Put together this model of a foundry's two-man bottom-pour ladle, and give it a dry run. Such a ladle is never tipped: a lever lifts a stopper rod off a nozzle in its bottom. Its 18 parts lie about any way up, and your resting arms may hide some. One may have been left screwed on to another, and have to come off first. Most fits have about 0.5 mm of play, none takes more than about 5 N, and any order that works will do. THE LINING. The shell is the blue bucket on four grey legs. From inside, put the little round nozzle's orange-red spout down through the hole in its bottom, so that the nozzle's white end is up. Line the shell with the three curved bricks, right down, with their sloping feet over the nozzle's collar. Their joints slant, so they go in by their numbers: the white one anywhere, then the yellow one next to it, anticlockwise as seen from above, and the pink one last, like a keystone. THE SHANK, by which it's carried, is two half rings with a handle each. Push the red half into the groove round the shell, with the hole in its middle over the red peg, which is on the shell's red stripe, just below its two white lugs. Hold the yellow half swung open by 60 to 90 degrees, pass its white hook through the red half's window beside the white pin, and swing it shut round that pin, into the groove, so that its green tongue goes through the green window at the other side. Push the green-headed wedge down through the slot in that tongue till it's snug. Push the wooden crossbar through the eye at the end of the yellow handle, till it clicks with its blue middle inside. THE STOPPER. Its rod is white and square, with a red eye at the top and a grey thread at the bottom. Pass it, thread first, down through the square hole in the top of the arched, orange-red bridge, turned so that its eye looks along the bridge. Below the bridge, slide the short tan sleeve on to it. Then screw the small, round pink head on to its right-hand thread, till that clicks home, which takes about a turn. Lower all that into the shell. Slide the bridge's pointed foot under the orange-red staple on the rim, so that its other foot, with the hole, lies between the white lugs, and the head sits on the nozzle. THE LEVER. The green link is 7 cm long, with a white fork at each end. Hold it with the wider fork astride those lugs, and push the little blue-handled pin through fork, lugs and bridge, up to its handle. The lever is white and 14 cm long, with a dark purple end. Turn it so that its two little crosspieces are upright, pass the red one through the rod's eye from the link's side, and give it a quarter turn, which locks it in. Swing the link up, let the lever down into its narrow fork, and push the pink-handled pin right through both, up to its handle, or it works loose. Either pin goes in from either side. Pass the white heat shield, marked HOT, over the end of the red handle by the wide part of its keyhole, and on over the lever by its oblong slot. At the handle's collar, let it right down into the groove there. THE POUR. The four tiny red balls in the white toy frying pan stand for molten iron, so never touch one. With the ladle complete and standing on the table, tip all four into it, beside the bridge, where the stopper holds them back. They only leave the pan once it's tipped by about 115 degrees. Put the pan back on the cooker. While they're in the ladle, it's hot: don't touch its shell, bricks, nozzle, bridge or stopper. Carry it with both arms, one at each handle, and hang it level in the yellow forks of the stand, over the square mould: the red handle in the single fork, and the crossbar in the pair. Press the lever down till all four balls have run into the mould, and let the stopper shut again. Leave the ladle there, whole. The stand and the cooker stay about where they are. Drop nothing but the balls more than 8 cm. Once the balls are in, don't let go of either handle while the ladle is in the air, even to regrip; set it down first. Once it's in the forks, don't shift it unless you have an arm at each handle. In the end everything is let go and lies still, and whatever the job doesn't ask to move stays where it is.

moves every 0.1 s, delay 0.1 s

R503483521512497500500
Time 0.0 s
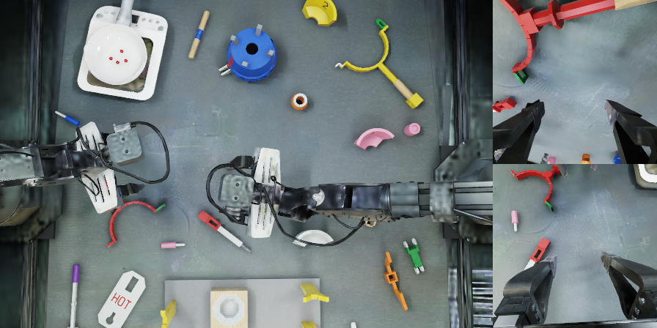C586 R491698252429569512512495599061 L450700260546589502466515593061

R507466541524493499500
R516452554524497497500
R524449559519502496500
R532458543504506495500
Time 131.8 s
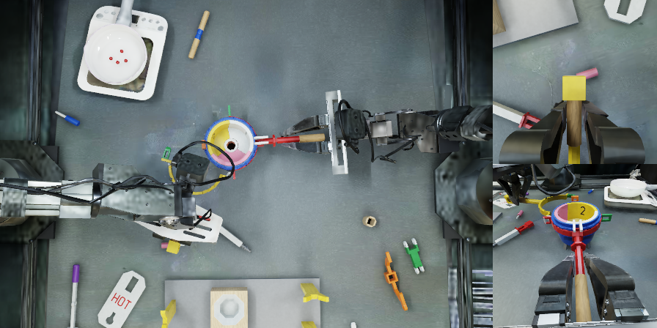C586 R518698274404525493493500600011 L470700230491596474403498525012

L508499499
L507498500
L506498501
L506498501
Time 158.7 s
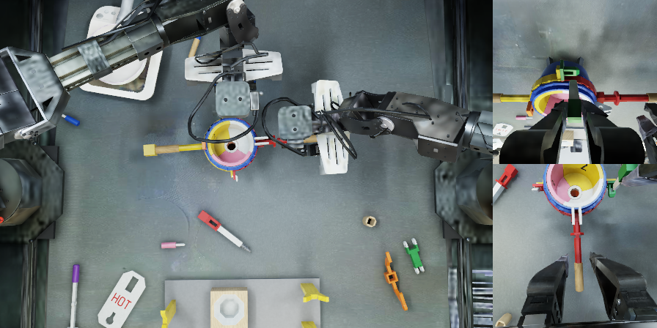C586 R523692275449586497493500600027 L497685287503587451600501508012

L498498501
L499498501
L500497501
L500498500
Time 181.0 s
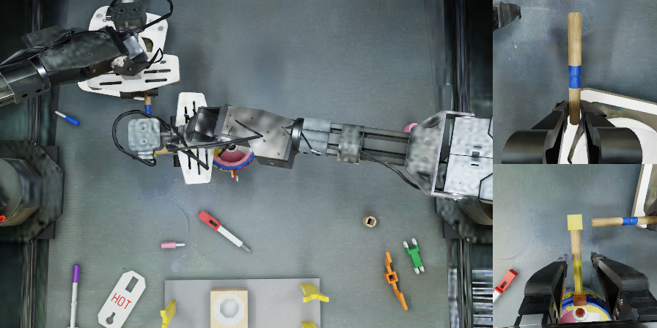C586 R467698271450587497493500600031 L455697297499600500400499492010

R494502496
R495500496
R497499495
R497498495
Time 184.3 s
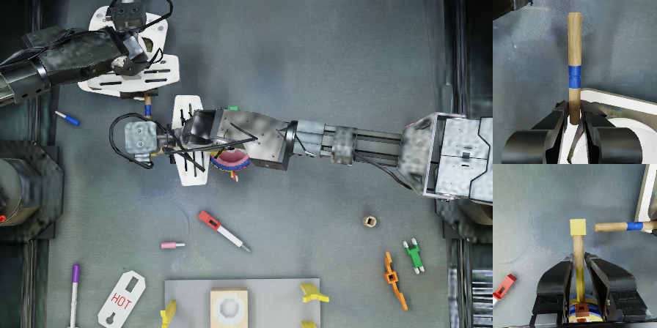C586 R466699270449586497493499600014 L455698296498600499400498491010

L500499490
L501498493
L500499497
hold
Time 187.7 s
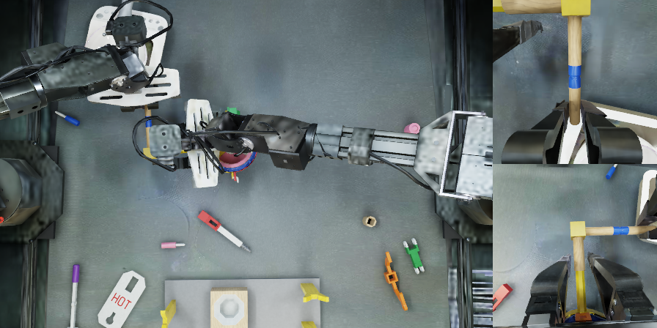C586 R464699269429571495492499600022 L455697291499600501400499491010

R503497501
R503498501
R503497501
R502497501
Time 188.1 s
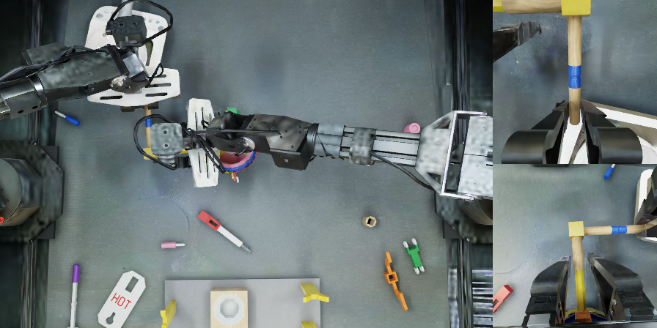C586 R465699269429571495492499600022 L455697291499600501400499491010

R502498500
hold
hold
hold
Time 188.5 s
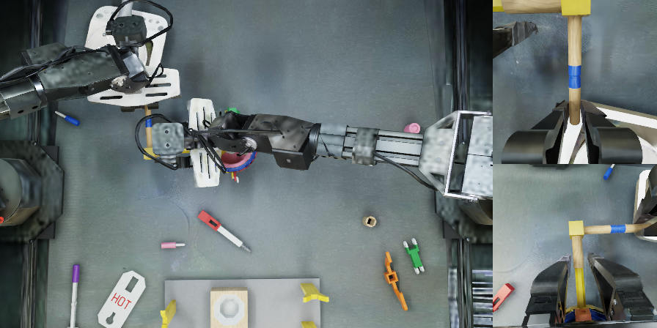C586 R465699269429571495493499600022 L455697291499600501400499491010

hold
R500500500501500500485
R500500500501500500485
R500500500500499500493
R499500499500499501494
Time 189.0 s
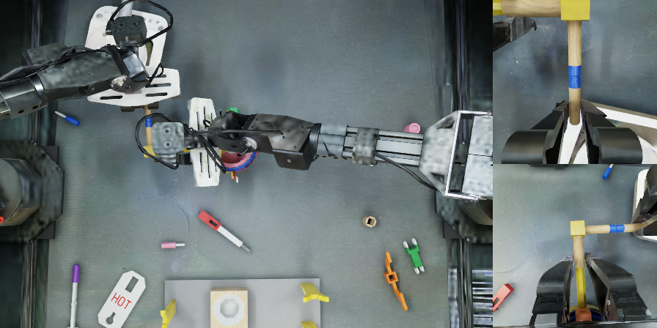C586 R465699269429571496493499600014 L455697291498600501400499491010

R499500499500499501494
R500500500500500500494
hold
hold
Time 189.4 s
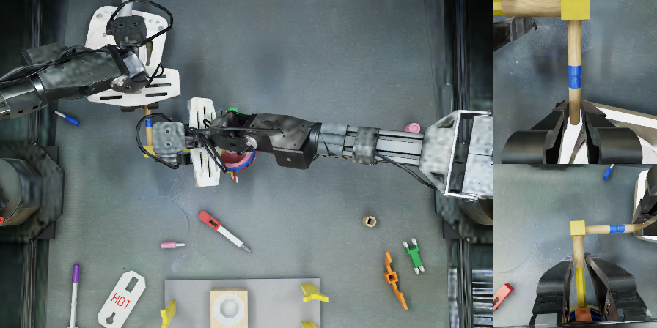C586 R465699269429570495493499600014 L455697291498600501400499491010

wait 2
L500500498
L501500495
L501500493
L500500493
L500499493
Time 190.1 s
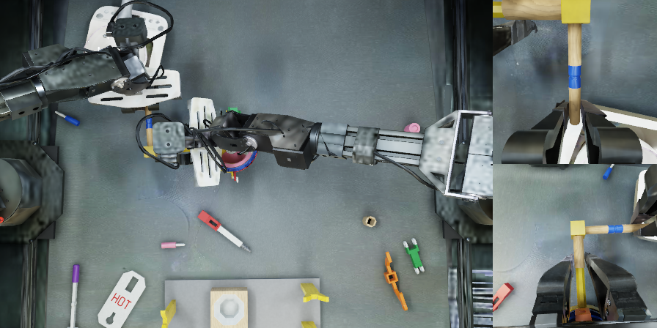C586 R465699269429571495493499600014 L455697290498600501400498491010

L500499493
L500499492
L500499493
L501499491
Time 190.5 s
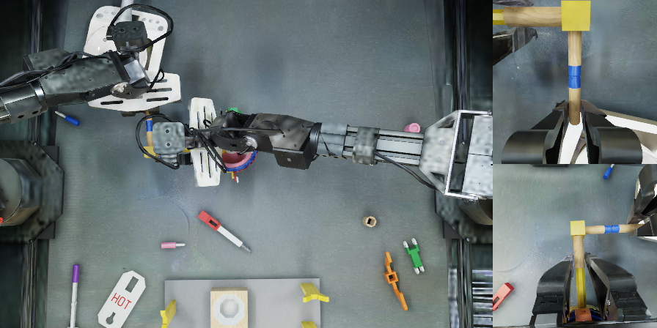C586 R465699269429571495492499600014 L455697289498600501400498491010

L501499491
L501499490
L501499492
L501499492
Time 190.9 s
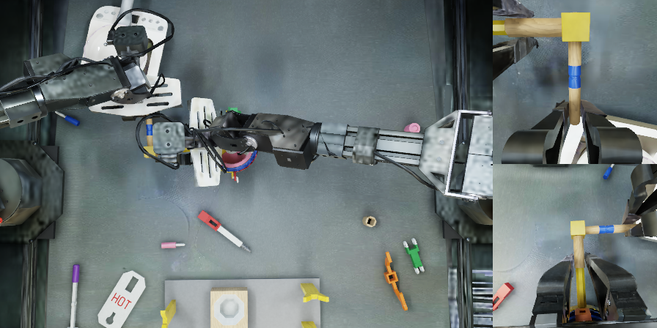C586 R465699269429571495492499600014 L456697287498600502400498491010

L500499491
L500500490
L501499492
L500500492
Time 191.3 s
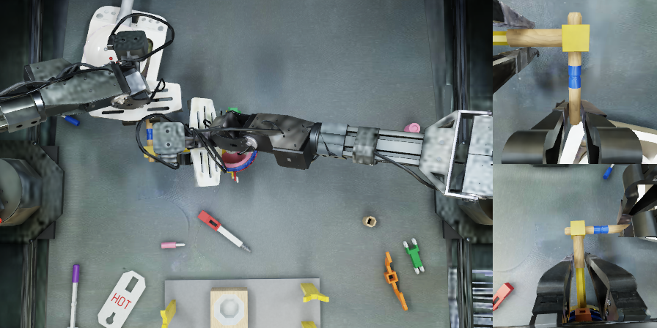C586 R465699269429571495492499600014 L456697285498600502400498491010

L500499491
L501499489
L500500492
L501499492
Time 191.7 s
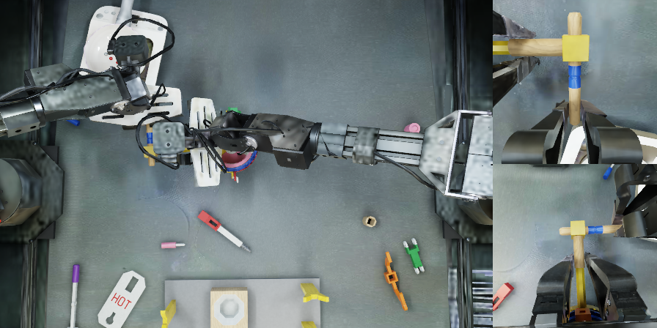C586 R465699269429571495492499600014 L456697283498600502400498491010

L500499491
L500499490
L501499491
L500500494
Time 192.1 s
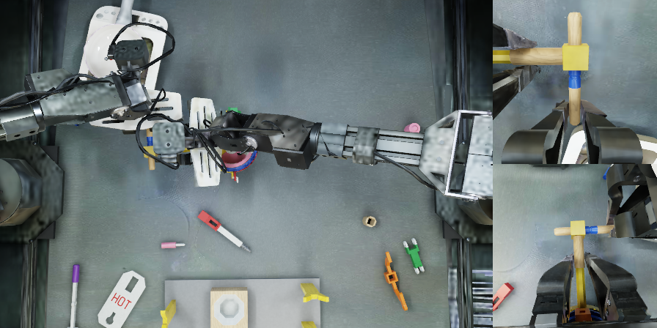C586 R465699269429571495492499600014 L456697281498600502400498491010

L500499496
L500500496
L500499497
L500499497
L500500497
hold
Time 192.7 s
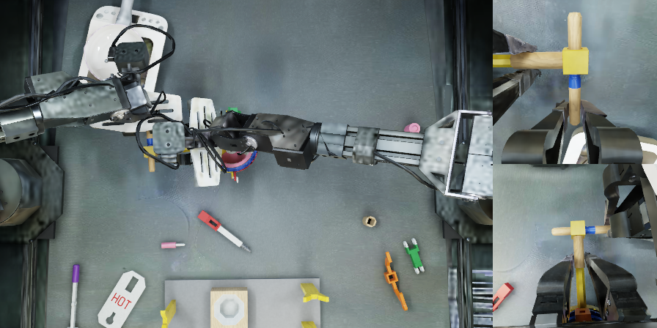C586 R465699269429571495492499600014 L456697281498600502400498491010

hold
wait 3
L500500498
L500500496
L501499494
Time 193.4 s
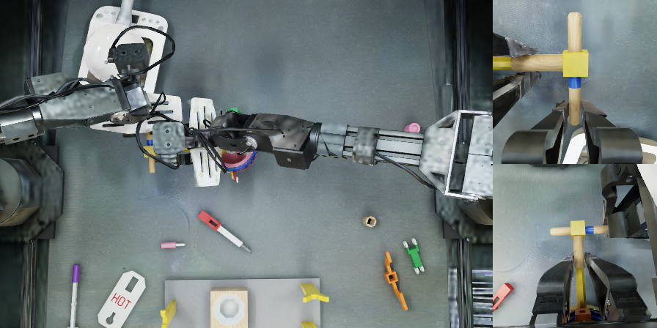C586 R465699269429570495492499600014 L456697280498600502400499491010

L501500493
L501500494
L501500493
L501500494
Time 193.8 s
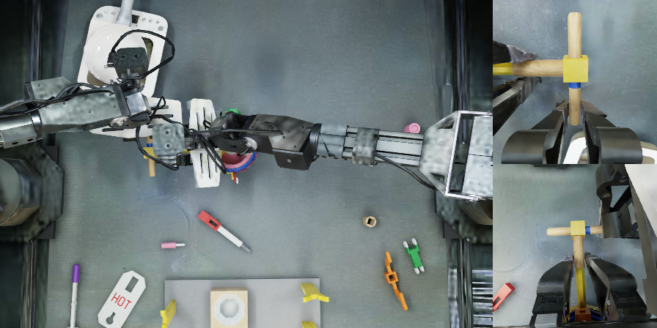C586 R465699269429570495492499600014 L456697278498600502400498491010

R500500503 L501500496
R500500504 L501500497
R500500504 L502500497
R500500504 L501500497
R500500502 L501500498
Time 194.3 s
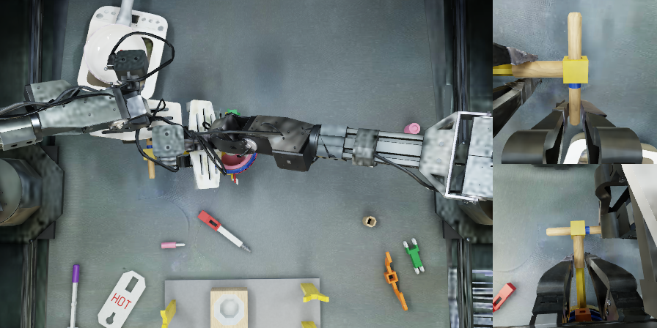C586 R465698268429570495492499600014 L456697277498600502400498491010

R500500502
R500500502
R500500502
R500501502
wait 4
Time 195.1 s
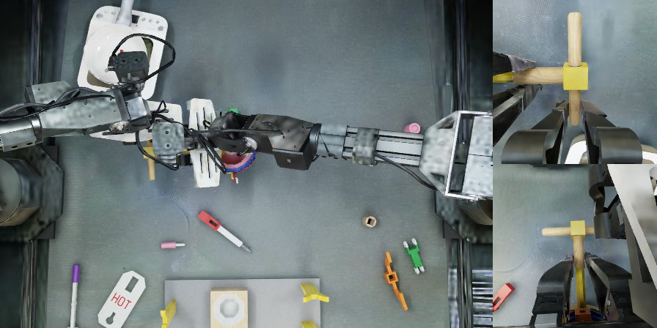C586 R465698270429570496493499600014 L456697276498600501400499492010

R500501497 L499500502
R500501496 L499500502
R500501496 L499500502
R500501496 L499500502
R500501497 L500500502
R500501497 L500500502
R500501497
R500501497
R500501497
R500501498
R500501498
R500500498 L500500503
R500500498 L500500504
R500500498 L500500506
R500500498 L499500507
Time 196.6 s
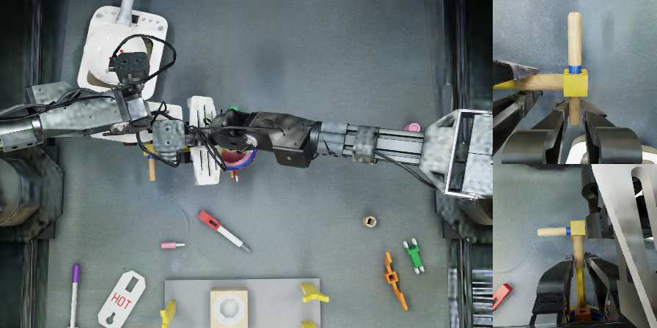C586 R465698270429570496493499600014 L456697277498600502400498492010

L500499506
L500500505
L500500503
L499500503
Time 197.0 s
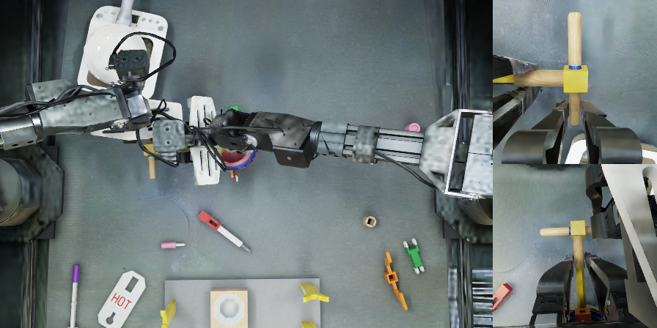C586 R465698270429570496493499600014 L456697278498600501400498492010

L500500503
L500500503
L500500502
hold
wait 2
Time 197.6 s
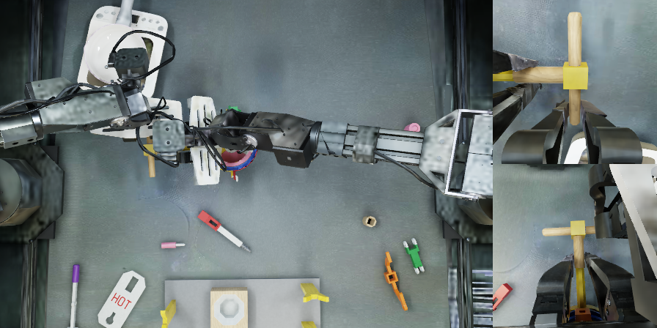C586 R465698270429570496493499600014 L456697278498600502400498491010

R500500499500500500514 L500500500501500500514
R500500499500500500514 L500500500501500500512
R500501499500500500511 L500500499500500500510
L500500498
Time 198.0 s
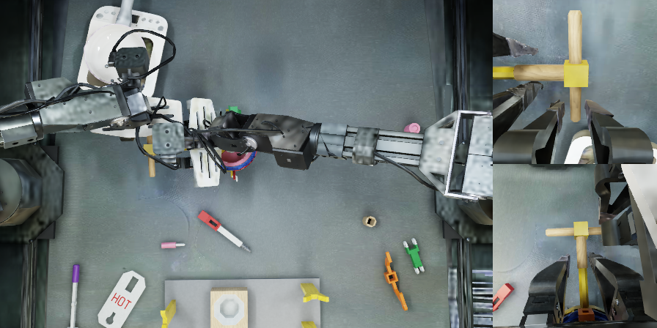C586 R465698268429570495492499600026 L456697279498600502400499492021

R501501504 L500500498
R501500504
R501500503
R501500503
R501501503
R508494502 L499488499
R515487503 L500476499
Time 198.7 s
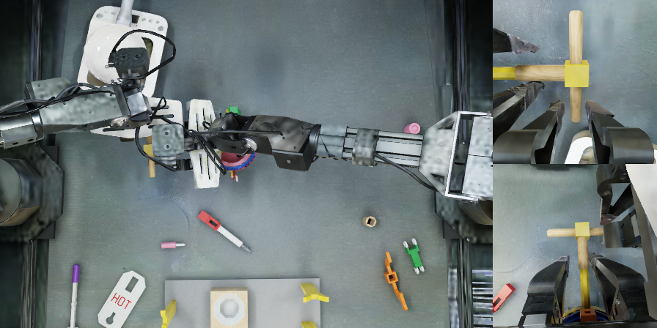C586 R465698269429570495492499600026 L456697278498600502400498491021

R524473502 L494467494500505500519
R529463500 L489464488500510500519
R537460485500498501500 L491475480500525501512
R543460472 L497487475500538501500
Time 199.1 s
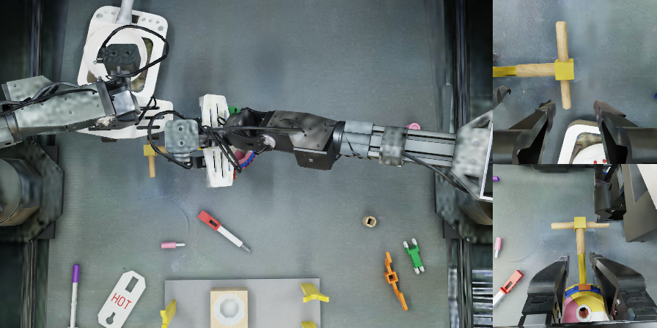C586 R474687268428570495493499600026 L453687275497600502400497503039

R548470459499497499500 L504498474499544501500
R551480448499496497500 L508502475499545501500
R553495444498496495500 L512505476499544502500
R555503446499496494500 L515506476500544501500
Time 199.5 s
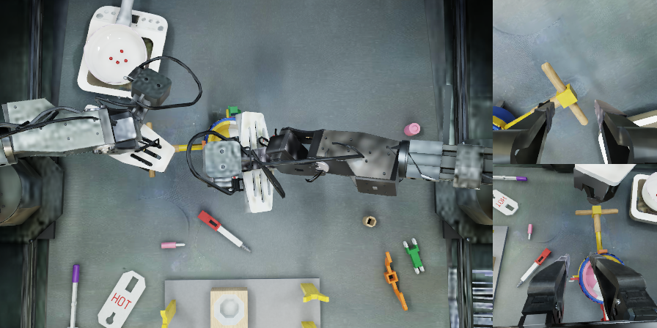C586 R491677254429570493492502600026 L455687266496600501417496556040

R553519451500496493500 L517508476500545501500
R549531456500496492500 L519508476499545501500
R531526472501497494500 L521509476499545501500
R516516487501498496500 L522509475499545500500
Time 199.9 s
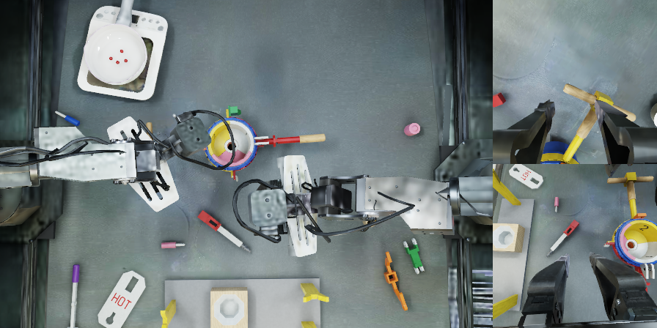C586 R506682241434574490489504599026 L459690259494600502453495588040

R506509497 L524510472499545500500
R503507499 L525511471499545500500
R503507499 L528512469499544500500
R503507499 L529513467499544500500
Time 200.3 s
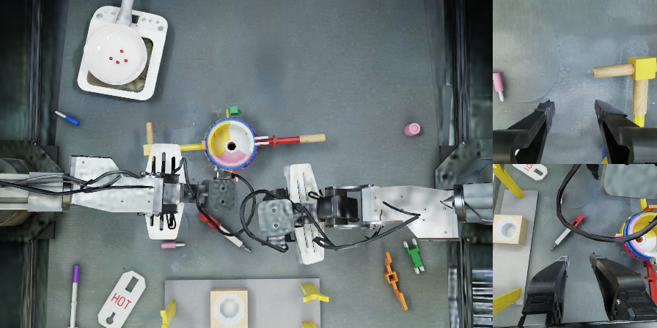C586 R508683239435575490488503599026 L467694250493600503508497600040

R502506499 L538514465498542499500
R502505499 L545516464498540499500
R501504499 L534510475499525498500
R501503499 L517503487499511498500
